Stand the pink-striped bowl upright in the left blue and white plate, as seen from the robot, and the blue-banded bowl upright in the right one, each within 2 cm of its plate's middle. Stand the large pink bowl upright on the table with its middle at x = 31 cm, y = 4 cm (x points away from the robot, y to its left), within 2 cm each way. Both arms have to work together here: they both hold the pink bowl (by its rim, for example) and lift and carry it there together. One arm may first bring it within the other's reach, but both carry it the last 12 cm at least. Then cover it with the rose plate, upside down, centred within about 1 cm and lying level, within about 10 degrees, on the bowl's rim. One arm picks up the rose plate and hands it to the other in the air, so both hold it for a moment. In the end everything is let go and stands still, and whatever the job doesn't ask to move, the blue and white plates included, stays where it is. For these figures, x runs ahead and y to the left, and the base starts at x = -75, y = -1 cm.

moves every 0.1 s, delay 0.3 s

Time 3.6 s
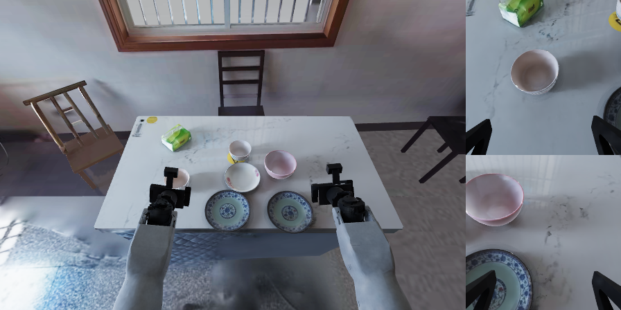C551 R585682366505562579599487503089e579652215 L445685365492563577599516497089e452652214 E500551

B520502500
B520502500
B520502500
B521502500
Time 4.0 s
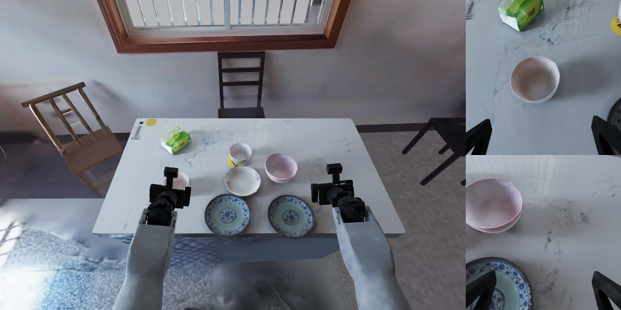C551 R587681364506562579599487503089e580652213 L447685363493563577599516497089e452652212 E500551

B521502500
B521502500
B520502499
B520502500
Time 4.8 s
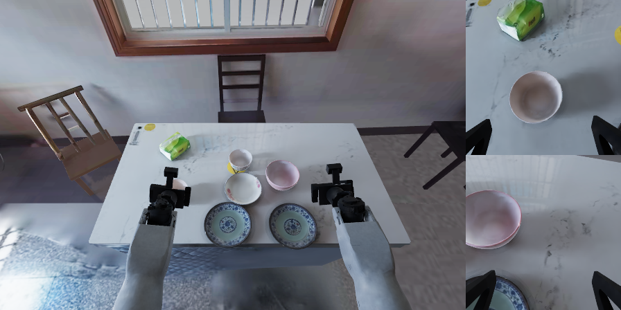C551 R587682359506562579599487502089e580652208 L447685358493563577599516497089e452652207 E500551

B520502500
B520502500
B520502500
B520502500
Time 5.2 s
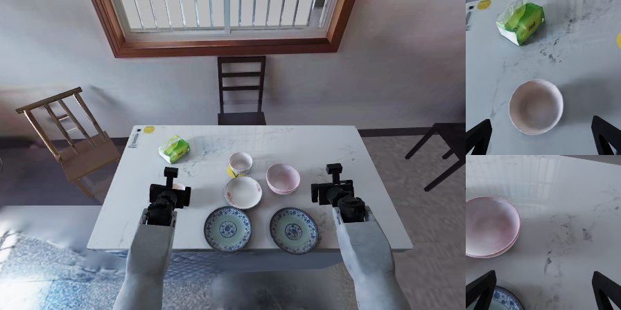C550 R587678365506562579599487503089e580649214 L447682364492563577599516497089e453649213 E500551

B520502500
B520502499
B520502499
B520502500
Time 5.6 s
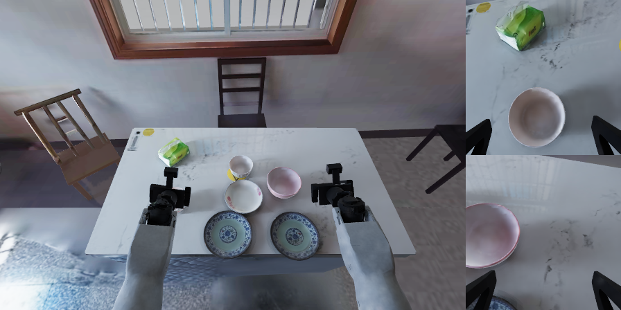C551 R585684364506562579599487503089e578654213 L445687363493563577599516497089e450654212 E500551

B520502500
B520501500
B520501500
B521502500
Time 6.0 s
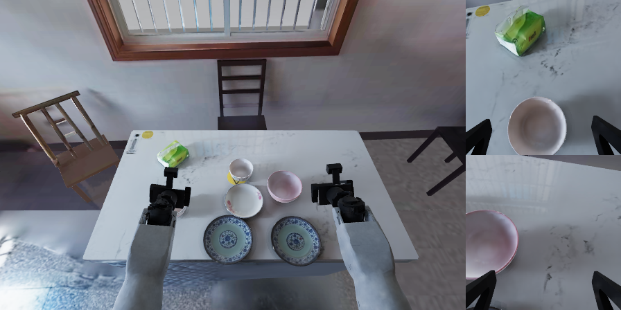C551 R584681364506562579599487503089e577652213 L444685363492563577599516497089e450652212 E500551

B521502500
B521502500
B520502500
B520502500
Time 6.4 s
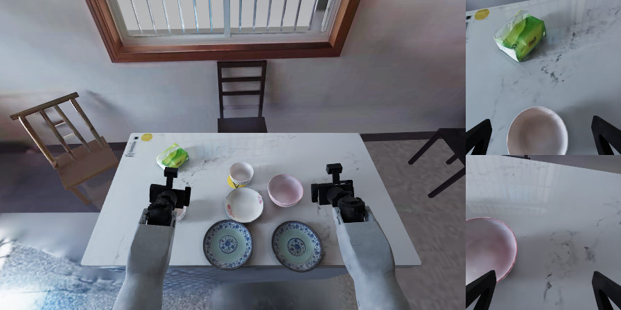C551 R583683364506562579599487502089e575654213 L443687364493563577599516496089e448654213 E500551

B520502500
B520502500
B520502499
B520502499
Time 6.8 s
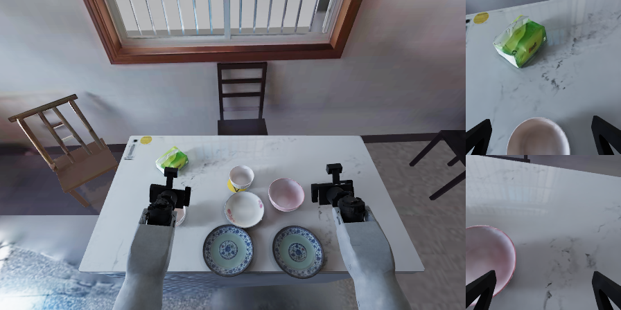C551 R586682365506562579599487502089e578653214 L446686364493563577599516497089e451653213 E500551

B520502500
B520502500
B520502500
B520502500
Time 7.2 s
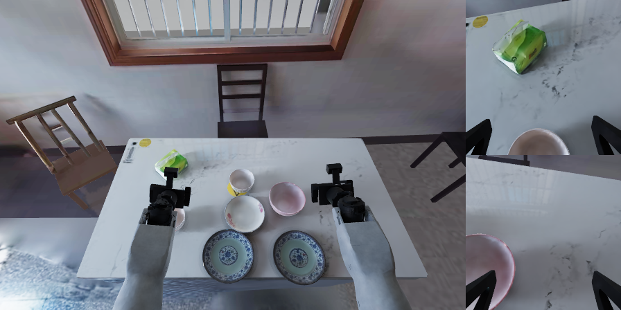C551 R582684361506562579599487502089e575654210 L442687360493563577599516497089e448654209 E500551

B520502499
B520502500
B520502500
B520502500
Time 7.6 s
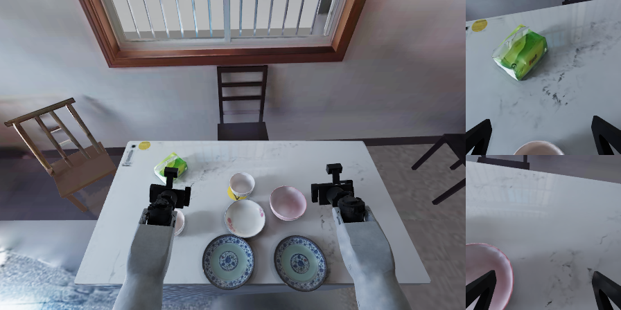C551 R584682362506562579599487502089e577653211 L444686361493563577599516497089e450652210 E500551

B520502500
B520502500
B521501500
B521501499
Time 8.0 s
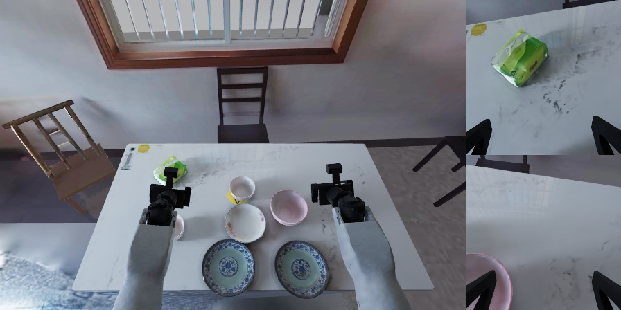C551 R581684362506562579599487503089e575654211 L441688361492563577599516497089e447654210 E500551

B521502499
B520502500
B520502500
B520502500
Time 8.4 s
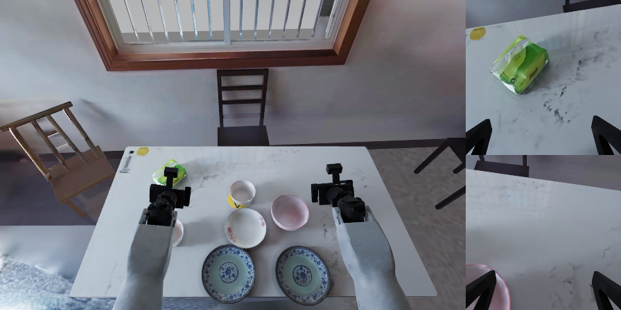C551 R583686361506562579599487502089e575656210 L443689361493563577599516496089e448656210 E500551

B520502500
B520502500
B520502500
B520502500
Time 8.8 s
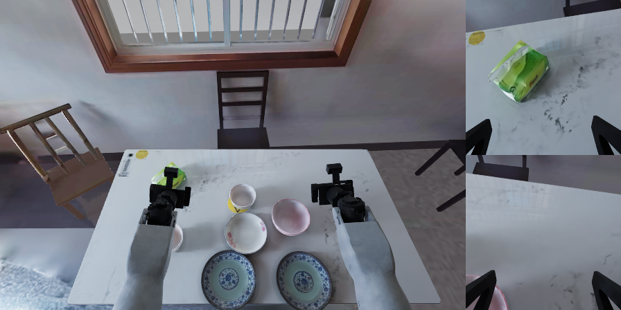C551 R585681365505562579599487503089e579652214 L445685363492563577599516497089e452652212 E500551

B520502500
B520502500
B520502499
B515501499
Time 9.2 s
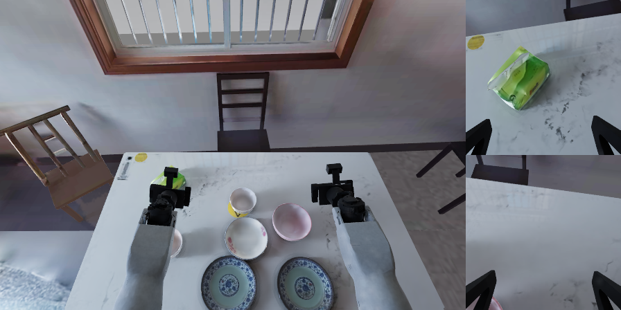C551 R583683362506562579599487502089e575654212 L443687362493563577599516496089e448654211 E500551

B510501500
B506501500
hold
hold
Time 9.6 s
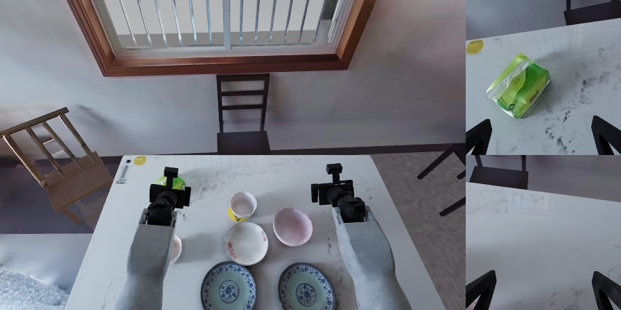C550 R584680364506562579599487503089e577651213 L444684363492563577599516497089e450651212 E500551

hold
hold
R490504501496497503463 L495506488497500498463
R480509501492494505463 L490511477494500496463
R472512501489491507476 L485516468491500495476
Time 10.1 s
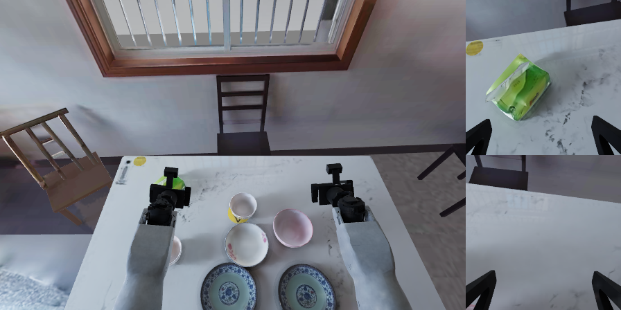C550 R584680363506562579599487503089e577651213 L444684362492563577599516497089e450651211 E500551

R472509505488491508500 L483518465490500495500
R484506504492494505500 L487512476494500497500
R482507504492494505500 L487511476494500497500
R474511503490492506500 L487513472492500496500
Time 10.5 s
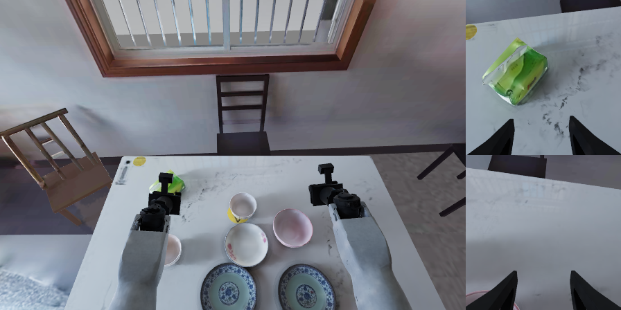C550 R575684362493571571599496513050e578651216 L441688355497569572600509496050e448651207 E500551

R478511501491494505500 L490510478494500497500
R479509504492495504500 L487510479495499498500
R476510504491494504500e581477536 L489511476494500496500
R475515502488492503500e580473543 L490512475493500496500
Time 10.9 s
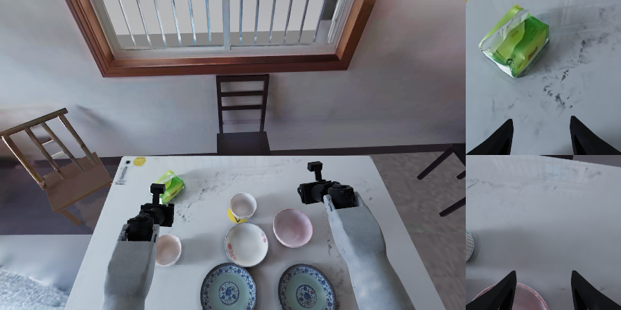C550 R565688363480578559597507522051e582650223 L436692345500576565600503495051e445650201 E500551

R475520503488493501500e562474546 L486512475493500497500
R472522503488493500500e542477546 L488511476494500497500e483495487
R472520506490494499500e521482543 L488510476494500497500
R487509509495497498500 L490508483495500498500
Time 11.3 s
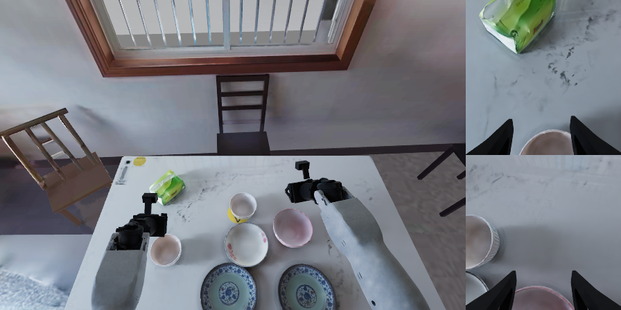C550 R554691363471581551595516528051e594646231 L432697336504581559600498496051e441648196 E500551

R484505509498499498500 L490508484495500498500
R479508506499499498500 L492508482495500497500
R471514502498498498500e491497518 L486508481495501499500
R470512500498498499500e494495518 L486509482495501500500
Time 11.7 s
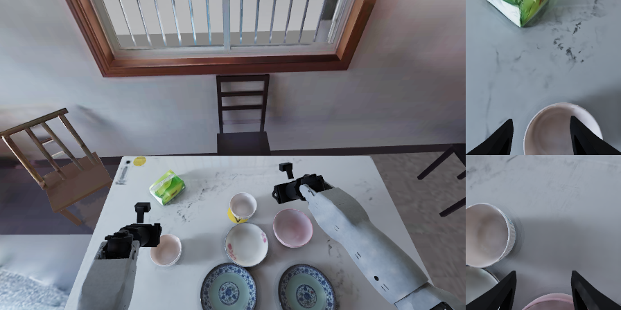C550 R544697365469586540593518533051e602641244 L429700328508584553600493497051e436646192 E500551

R487504504 L492505489497500500500e478491495
R498498511501501498500 L494504491497500500500
R495502507e503494514 L494505490497500499500
R491507502499500498500e505493514 L495505490
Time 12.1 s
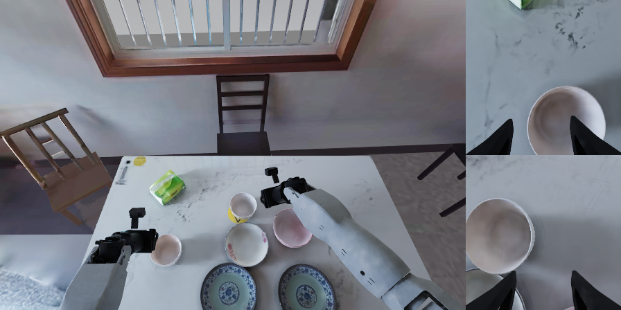C550 R532703362469588535592518535051e599640248 L426702323511587549599489497051e425643189 E500551

R490504501 L495505491498500499500
R498500506 L496504492e484492498
R496501504e504494512 L496503494498500499500e480491499
R495504502499500499500e506492513 L492503494
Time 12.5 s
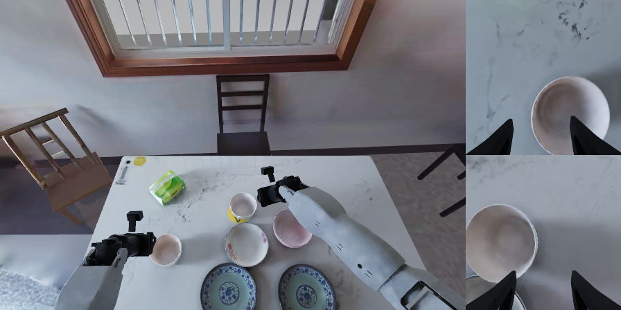C550 R529704363471589535592517535051e600638253 L425703320512588546599488497051e419640188 E500551

R494502503 L494503494498501501500
R500499507 L497503495e484492500
R501500504e505495508 L499502496e486493500
R501501500e506495506 L496501498
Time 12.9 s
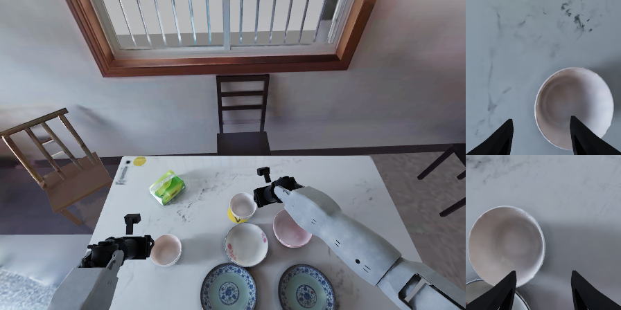C550 R526706364471589534592517535051e600637256 L423704318513589544599486497051e414638187 E500551

L495500500
R505498505
R504499503
hold
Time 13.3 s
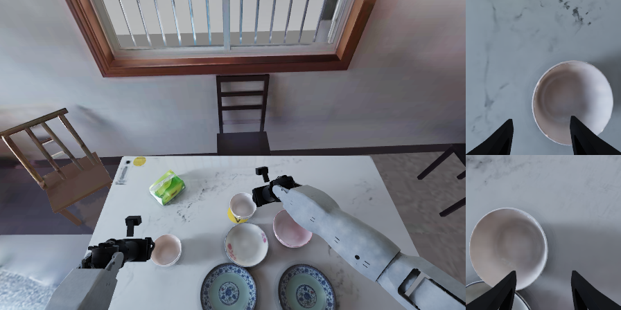C550 R525706364471590534592517535051e601635258 L424705316515589542599485497051e411636187 E500551

hold
hold
hold
hold
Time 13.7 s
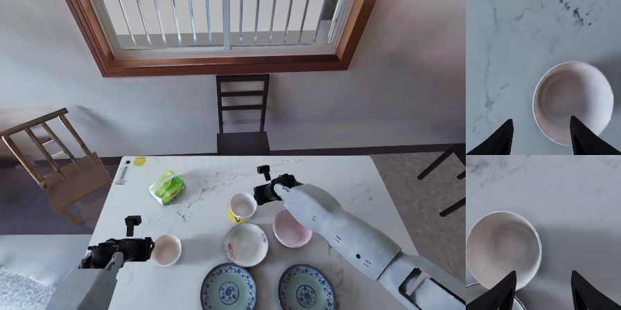C550 R527705365472590535593516534051e601635258 L424705316514589542599486497051e411636187 E500551

hold
R496509501 L499509502
R493518503 L498518503
R490525505 L497525503499499499500
R485524504e489496515 L500523505e487496513
R487514503500499500500e494494515 L499514506e483494512
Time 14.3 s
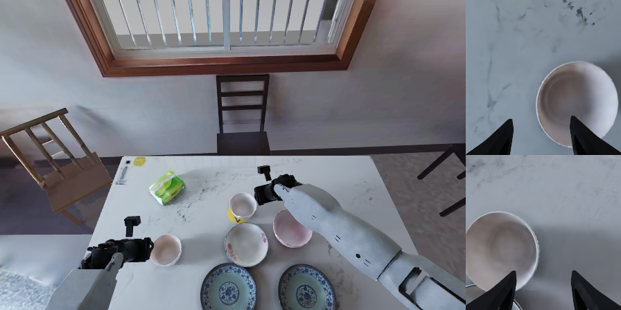C550 R528707366473590535593515534051e601635259 L422708316513590543599486498051e411636187 E500551

R494509506 L497511505
R497508509 L493509508
R496511505 L499510507
R494510500 L503508504e489496508
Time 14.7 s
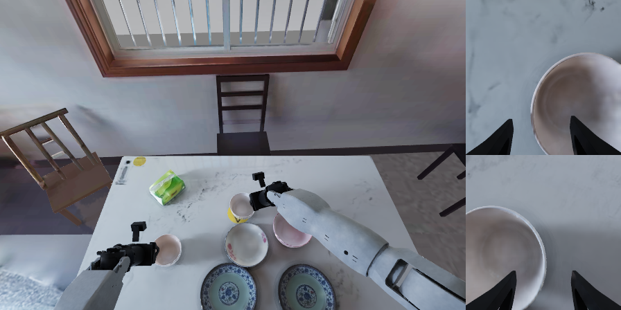C550 R523717365473590533593515535051e597634263 L425717316516590541599483498051e408635190 E500551

R492507500e498497507 L503506503e487494508
R493507500e499496508 L498504503
R497508501 L494503506
R499504507 L498504506
